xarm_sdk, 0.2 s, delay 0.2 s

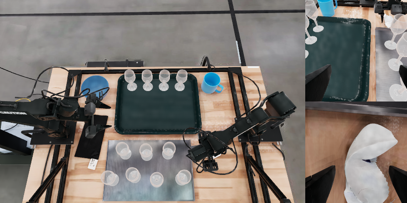R -109 -235 19, 0 0 -100, 100 6 0, 63. L 13 200 219, 10 -85 -51, -99 -11 -1, 80. Camera -302 4 1047, 42 1 -91, -1 -100 -1
right.set_servo_cartesian([-108.6, -234.9, 19.1, -179.9, 0.2, 93.5])
right.set_gripper_position(669)
left.set_servo_cartesian([12.7, 199.9, 219.2, -179.4, -59.2, -84.3])
left.set_gripper_position(850)

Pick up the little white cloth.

right.set_servo_cartesian([-108.6, -235.0, 18.8, -179.9, 0.2, 93.5])
right.set_gripper_position(547)
left.set_servo_cartesian([12.7, 200.0, 219.0, -179.5, -59.2, -84.3])
